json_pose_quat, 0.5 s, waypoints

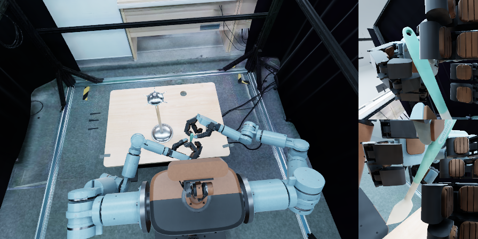R 329 -27 306, -67 57 -47, -69 -72 11, 12, tips -69 -80 101, -72 -107 109, -45 -106 100, -14 -82 62, 5 -92 53. L 320 -34 261, 88 -45 19, -45 -89 -3, 36, tips -73 79 104, -76 124 112, -53 136 111, -12 83 62, 8 92 53. Camera -108 49 1238, 50 -3 -87, -8 -100 -2
{"right": {"position": [0.329, -0.027, 0.306], "rotation": [0.147, -0.783, 0.346, 0.495], "gripper": 0.012, "thumb": [-0.069, -0.080, 0.101], "index": [-0.072, -0.107, 0.109], "middle": [-0.045, -0.106, 0.100], "ring": [-0.014, -0.082, 0.062], "little": [0.005, -0.092, 0.053]}, "left": {"position": [0.320, -0.034, 0.261], "rotation": [0.170, 0.618, -0.157, 0.751], "gripper": 0.036, "thumb": [-0.073, 0.079, 0.104], "index": [-0.076, 0.124, 0.112], "middle": [-0.053, 0.136, 0.111], "ring": [-0.012, 0.083, 0.062], "little": [0.008, 0.092, 0.053]}}

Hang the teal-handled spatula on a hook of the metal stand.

{"right": {"gripper": 0.010, "thumb": [-0.070, -0.079, 0.102], "index": [-0.072, -0.108, 0.109]}, "left": {"position": [0.324, -0.040, 0.270], "rotation": [0.173, 0.619, -0.153, 0.751], "gripper": 0.028, "thumb": [-0.073, 0.080, 0.102], "index": [-0.073, 0.117, 0.109], "middle": [-0.050, 0.128, 0.109], "ring": [-0.012, 0.082, 0.061]}}
